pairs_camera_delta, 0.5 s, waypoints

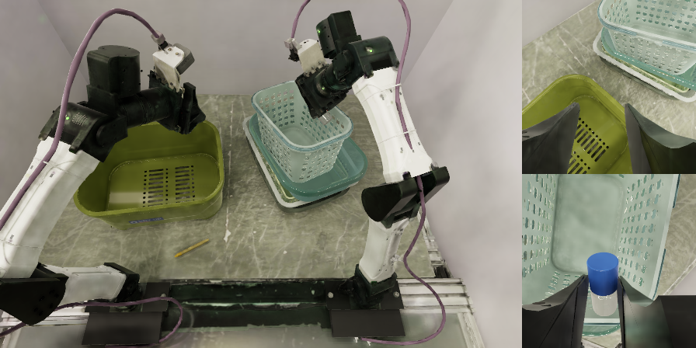R 141 -166 743, -23 1 97, 77 -61 19, 27. L -148 -141 644, 55 -38 75, 79 54 -30, 45. Camera 853, 4 -51 -86

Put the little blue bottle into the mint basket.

R: position x=-3 y=+50 z=+121 rotation rx=-6.8 ry=+7.1 rz=+1.9 grip=-27 | L: position x=+0 y=+0 z=+0 rotation rx=+0.0 ry=+0.1 rz=+0.0 grip=-1
